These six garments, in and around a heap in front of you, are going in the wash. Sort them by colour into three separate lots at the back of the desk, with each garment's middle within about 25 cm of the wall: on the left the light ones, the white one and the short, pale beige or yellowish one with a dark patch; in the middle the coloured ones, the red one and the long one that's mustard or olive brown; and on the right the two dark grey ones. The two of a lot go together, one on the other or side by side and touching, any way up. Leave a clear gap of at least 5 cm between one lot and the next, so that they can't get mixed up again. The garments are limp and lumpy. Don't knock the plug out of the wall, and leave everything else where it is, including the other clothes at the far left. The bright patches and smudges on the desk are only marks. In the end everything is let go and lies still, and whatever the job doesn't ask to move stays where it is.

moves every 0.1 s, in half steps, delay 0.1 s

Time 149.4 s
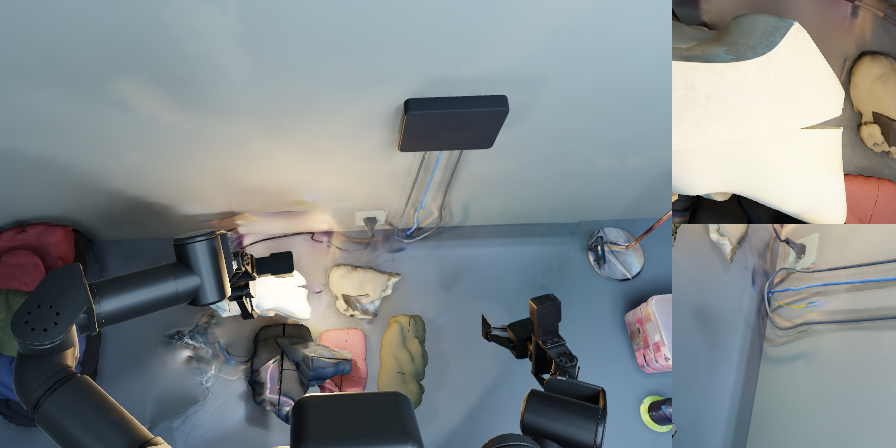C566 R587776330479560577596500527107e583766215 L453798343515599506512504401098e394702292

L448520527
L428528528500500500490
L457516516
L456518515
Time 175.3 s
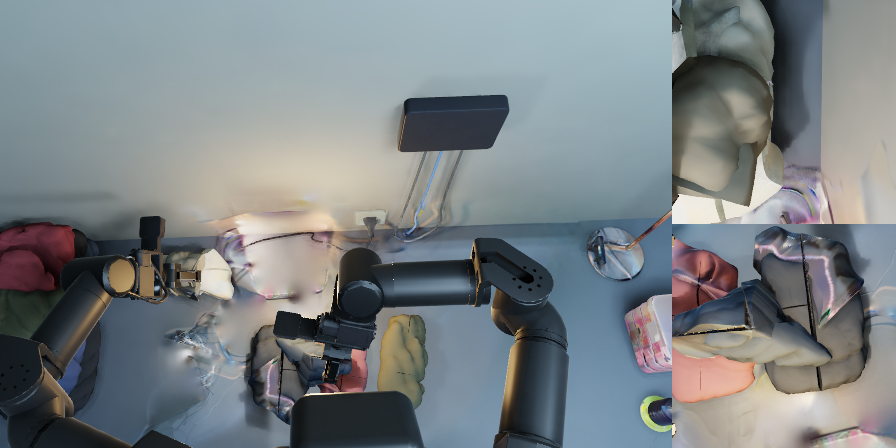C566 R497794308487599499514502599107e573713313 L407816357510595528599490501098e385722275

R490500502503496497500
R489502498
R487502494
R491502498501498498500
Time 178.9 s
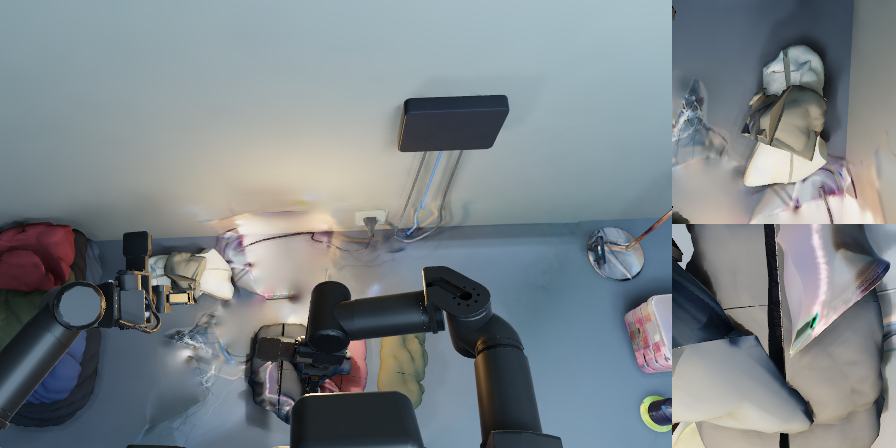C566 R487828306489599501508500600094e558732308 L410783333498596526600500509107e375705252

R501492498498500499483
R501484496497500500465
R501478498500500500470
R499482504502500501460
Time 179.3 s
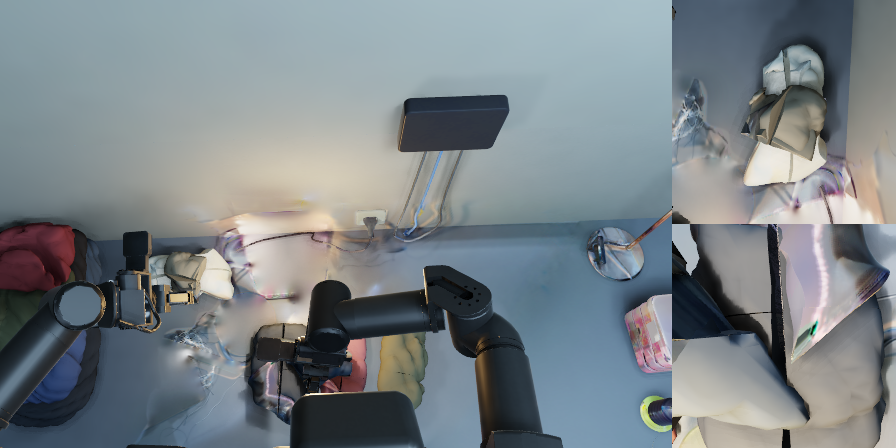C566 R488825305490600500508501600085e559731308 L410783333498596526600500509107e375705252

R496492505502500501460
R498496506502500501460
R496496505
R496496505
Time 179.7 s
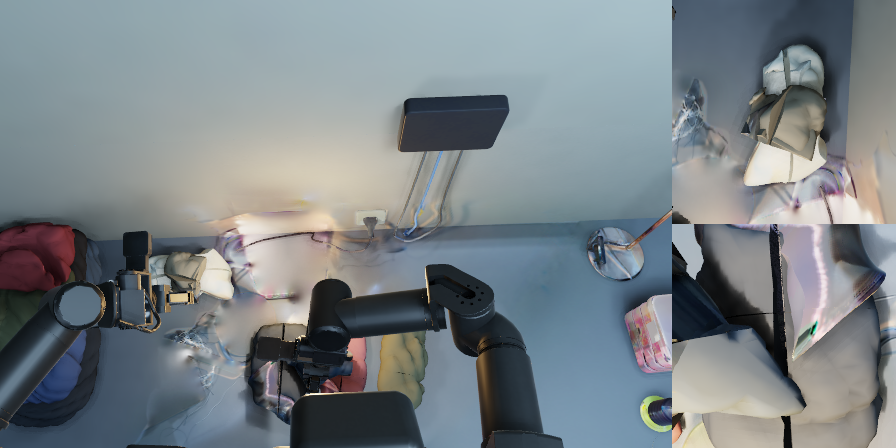C566 R488825305490599500508501600085e559730309 L410783333498596526600500509107e375705252

R496484505
R497472503
R500468503
R500468503
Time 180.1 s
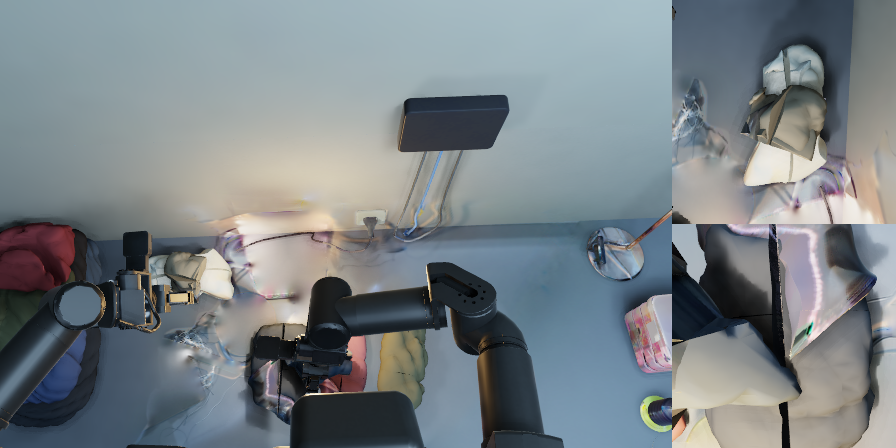C566 R488821306489599500508501600085e560729309 L410783333498596526600500509107e375705252

R503458505
R508450506
R508450509
R506456508
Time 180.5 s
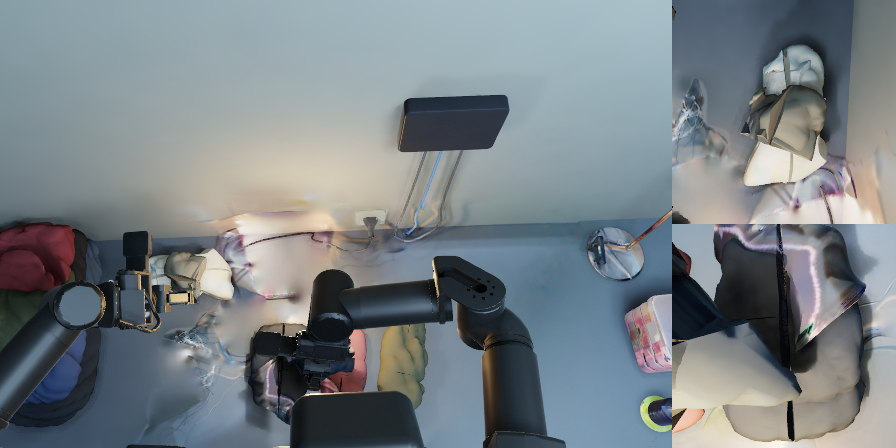C566 R489811306490599500508501600085e562725311 L410783333498596526600500509107e375705252

R506462508
R506470505e505462512
R505476504e502462513
R506486505
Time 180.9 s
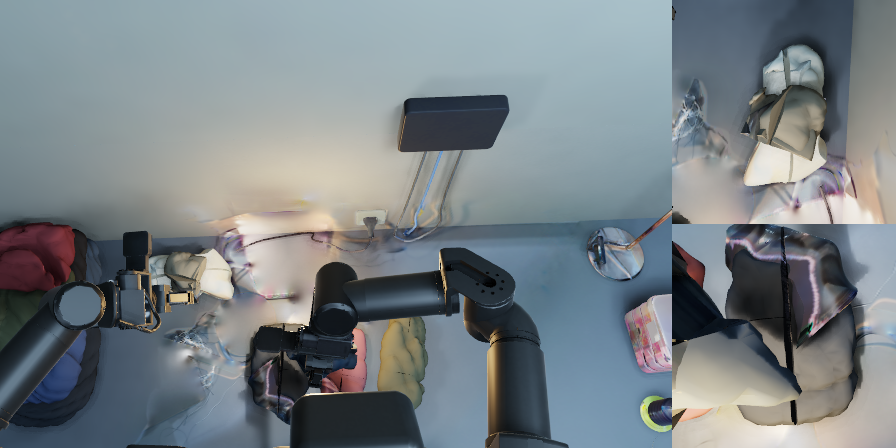C566 R490806307489599500508501600084e564720313 L410783333498596526600500509107e375705252

R505490504
R503488503
R503488503
R502488504e500478506
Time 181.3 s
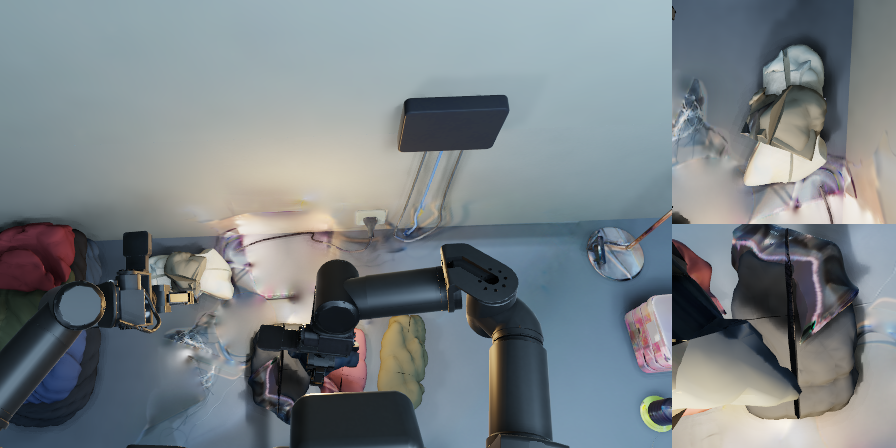C566 R491804307489599500508501600084e564717313 L410783333498596526600500509107e375705252

R503488503e500476506
R505488504
R503490500
R502494501
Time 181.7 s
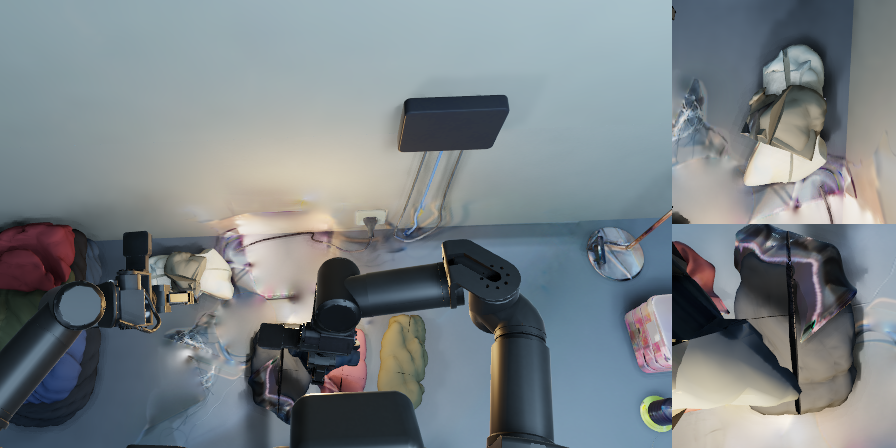C566 R491802307489599500508501600084e565715314 L410783333498596526600500509107e375705252

hold
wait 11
R519502508
R540504518
R558504528501498498490
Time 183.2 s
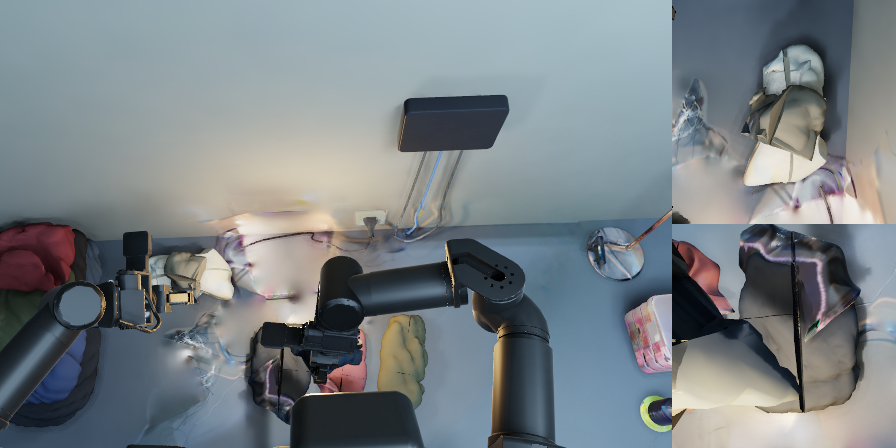C566 R495802309489599500508501600084e568714314 L410783333498596526600500509107e375705252

R563504531
R559504529
R562506529500498500490
R566506527e556472490
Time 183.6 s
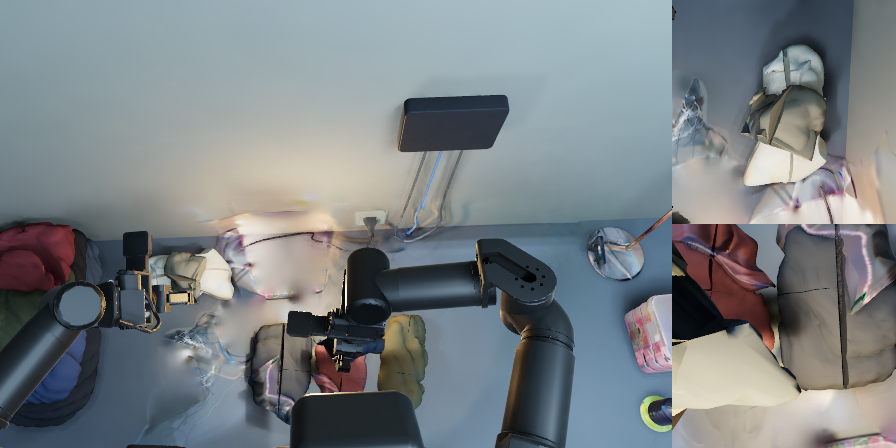C566 R507803315489599500506501600084e579712312 L410783333498596526600500509107e375705252

R569504530e557470488
R543502521
R541504519501498498490
R553504524
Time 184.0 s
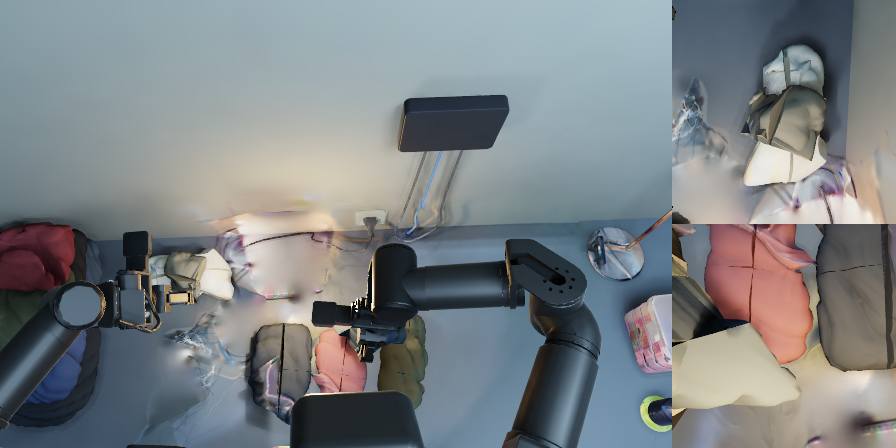C566 R519804320489599500505501600084e589707309 L410783333498596526600500509107e375705252

R571506531
R543504518
R543504518500498500490
R553504524
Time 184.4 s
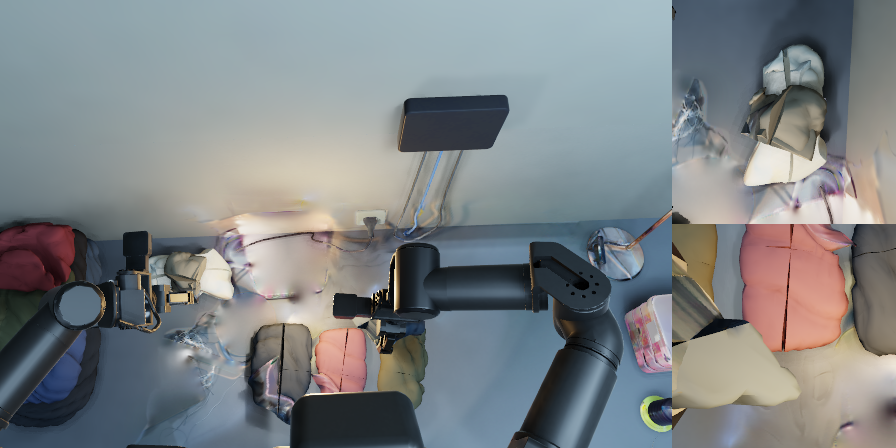C566 R527804324489599500503501600084e596705307 L410783333498596526600500509107e375705252

R572506533
R543504518
R543504518501498498490e530500481
R554504526e538498474
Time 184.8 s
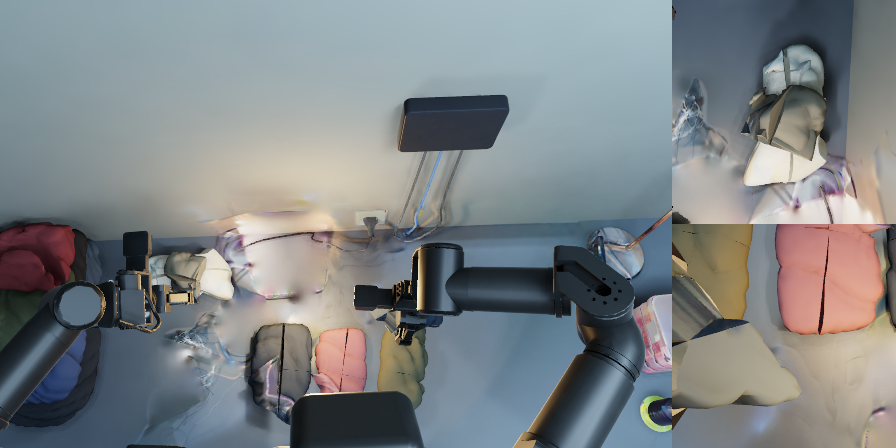C566 R538805329490599500502500600084e603702303 L410783333498596526600500509107e375705252

R569508527500500500490
R543506518
R546504521
R554504526500496500490
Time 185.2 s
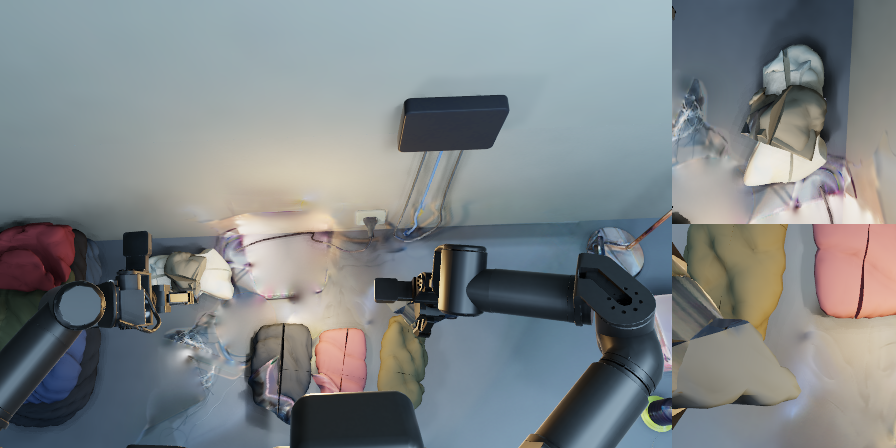C566 R548806333489599500501500600084e609701299 L410783333498596526600500509107e375705252

R574506534
R546504521
R546504521
R554506526
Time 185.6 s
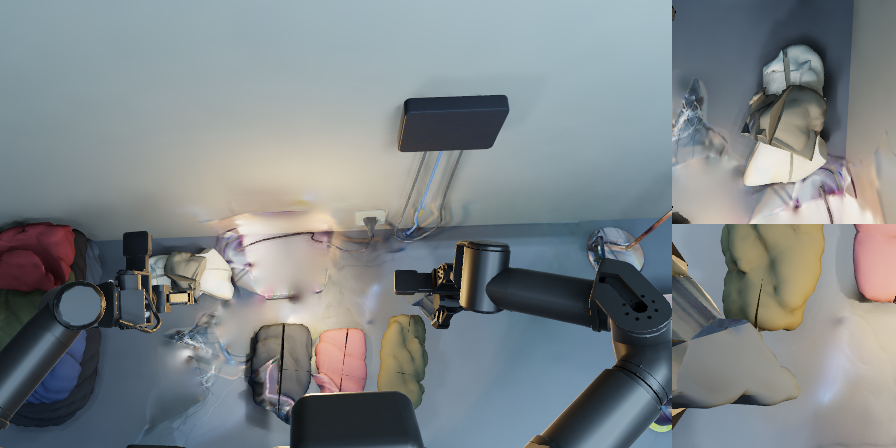C566 R558806338489599499500501600084e613700295 L410783333498596526600500509107e375705252

R574508534501500498490e526510472
R546504521e518510482
R543510518
R553514524499496502490
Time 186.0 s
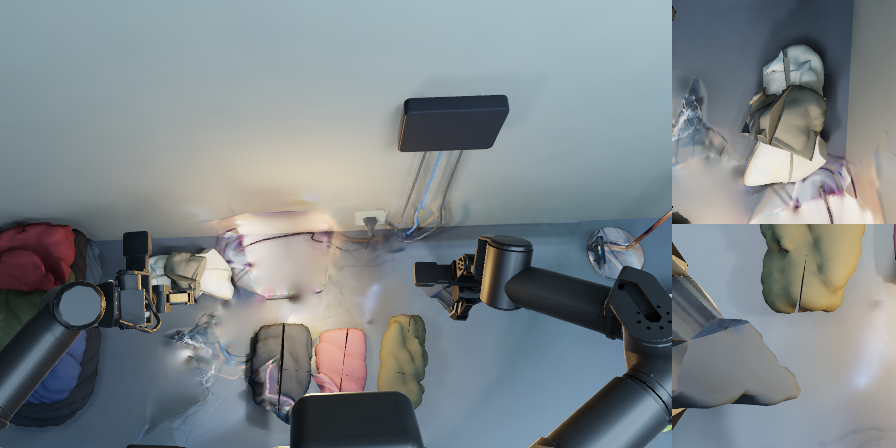C566 R570807344489599500498500600084e617701291 L410783333498596526600500509107e375705252

R570518526
R564526523
R557532522500498497490
R551540517
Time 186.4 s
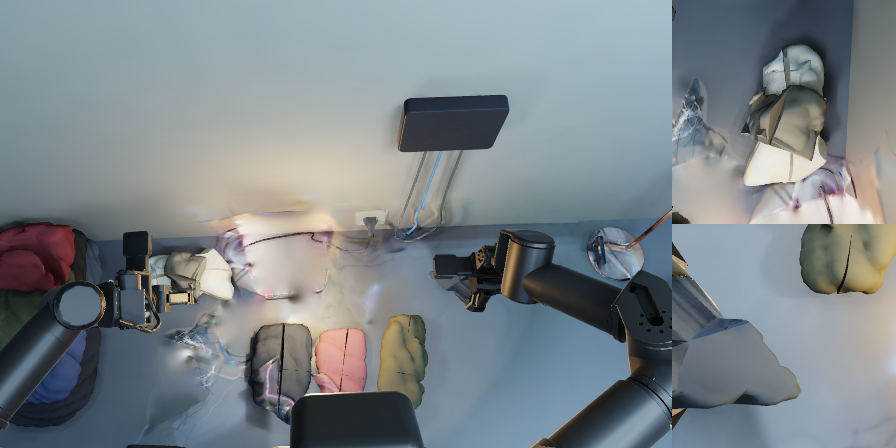C566 R580811349489599500498500600084e618703290 L410783333498596526600500509107e375705252

R542542515e497532500
R538546511498498499490e494536500
R532546509
R520532504
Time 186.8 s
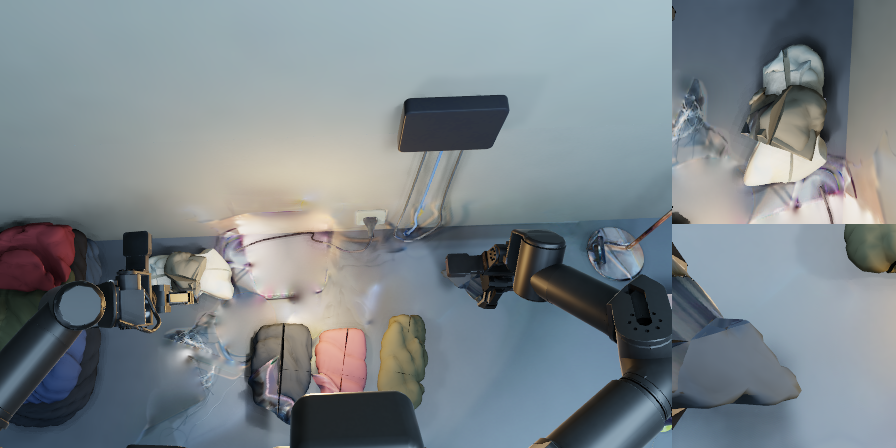C566 R588819352489599499496500600084e617708291 L410783333498596526600500509107e375705252

R515528505500498500490
R515528507
R517528504
R513524503
